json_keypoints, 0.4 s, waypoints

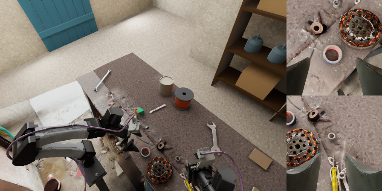R 325 -66 139, 44 80 -42, 88 -48 0, 41. L 235 179 103, 58 -68 -45, -75 -66 2, 80. Camera -4 -133 845, 45 53 -72, 76 -65 0
{"right": {"points": [273.1, -162.2, 189.1, 298.6, -51.7, 139.4, 352.3, -81.2, 139.2]}, "left": {"points": [164.9, 260.7, 156.7, 197.5, 146.3, 104.1, 272.6, 212.3, 102.2]}}

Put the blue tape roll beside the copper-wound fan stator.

{"right": {"points": [273.1, -162.4, 189.1, 298.2, -51.6, 139.6, 352.7, -81.4, 139.4]}, "left": {"points": [169.4, 261.5, 165.4, 201.2, 146.3, 114.2, 277.3, 211.2, 113.2]}}
